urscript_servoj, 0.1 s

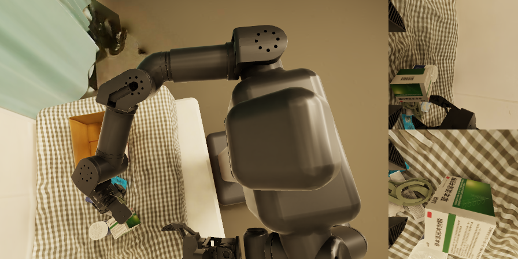R joints -91 -7 115 -68 -21 17 49, 537 66 75, 13 23 -97, 77 58 24, 65. L joints 46 12 7 -148 12 22 -3, 366 229 177, 96 -15 -24, -15 -99 1, 94. Camera 208 31 953, -4 -22 -97, -99 17 0
servoj([-1.5885, -0.1160, 2.0024, -1.1838, -0.3622, 0.3011, 0.8497]) # right
rq_move(80) # right
servoj([0.7947, 0.2045, 0.1221, -2.5821, 0.2035, 0.3829, -0.0502]) # left
rq_move(0) # left

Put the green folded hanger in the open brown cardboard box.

servoj([-1.5841, -0.1140, 2.0004, -1.1823, -0.3605, 0.3038, 0.8490]) # right
rq_move(77) # right
